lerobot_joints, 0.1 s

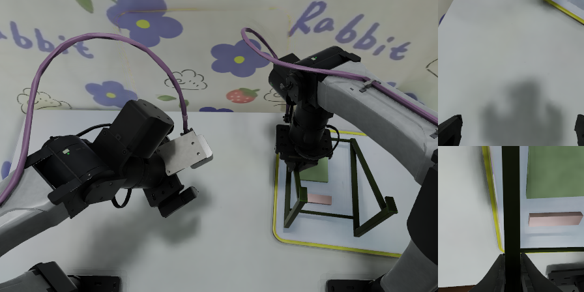R joints 28 111 86 -81 -9 33, 251 -147 102, -31 1 -95, -10 -99 2, 9. L joints -42 76 58 -45 9 18, 218 79 157, 22 -41 -88, -88 -47 0, 89. Camera 53 -2 715, 37 2 -93, 1 -100 -2
{"right_j1.pos": 28.0, "right_j2.pos": 111.2, "right_j3.pos": 86.1, "right_j4.pos": -80.8, "right_j5.pos": -9.2, "right_j6.pos": 32.7, "right_grip.pos": 10, "left_j1.pos": -41.9, "left_j2.pos": 76.4, "left_j3.pos": 57.8, "left_j4.pos": -44.9, "left_j5.pos": 9.2, "left_j6.pos": 17.7, "left_grip.pos": 99}

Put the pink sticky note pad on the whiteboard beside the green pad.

{"right_j1.pos": 27.9, "right_j2.pos": 111.5, "right_j3.pos": 84.3, "right_j4.pos": -77.2, "right_j5.pos": -9.1, "right_j6.pos": 32.7, "right_grip.pos": 0, "left_j1.pos": -41.9, "left_j2.pos": 76.4, "left_j3.pos": 57.8, "left_j4.pos": -44.9, "left_j5.pos": 9.2, "left_j6.pos": 17.7, "left_grip.pos": 100}
